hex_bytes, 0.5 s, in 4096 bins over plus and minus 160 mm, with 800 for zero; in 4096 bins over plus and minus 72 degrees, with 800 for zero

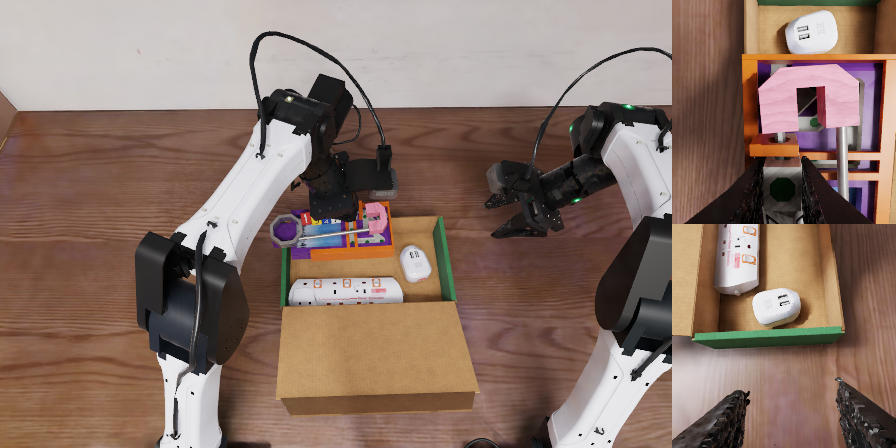R 259 666 388, -64 77 -3, -2 1 100, 50. L 14 649 395, 34 94 3, 5 1 -100, 18. Camera 818, -1 87 50, 100 1 0

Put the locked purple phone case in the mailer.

80080080080080080076A89E8098A0800800800FFF
